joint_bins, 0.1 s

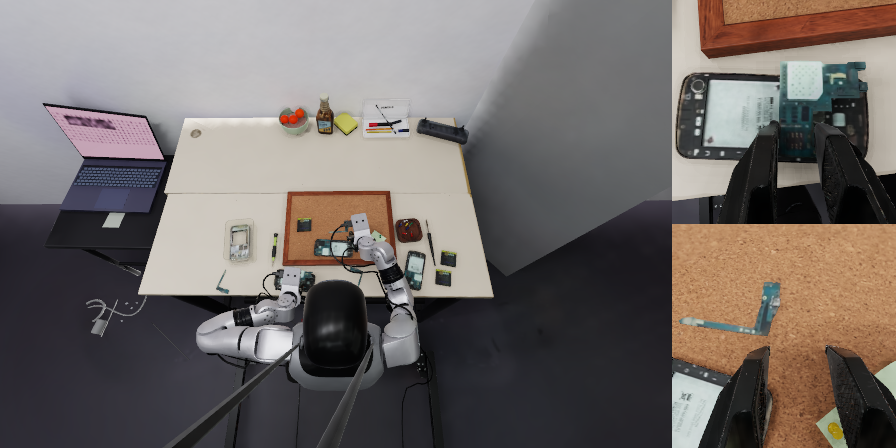R joints -48 -16 14 2 57 70 -38, 382 -62 55, 68 17 -71, 24 -97 -1, 33. L joints -14 70 -49 -52 -88 16 66, 204 136 37, 64 -7 -77, -11 -99 0, 20. Camera -46 -2 1002, 44 1 -90, 1 -100 -1

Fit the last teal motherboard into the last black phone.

125 135 129 135 123 121 125 107 128 127 128 128 128 128 128 48
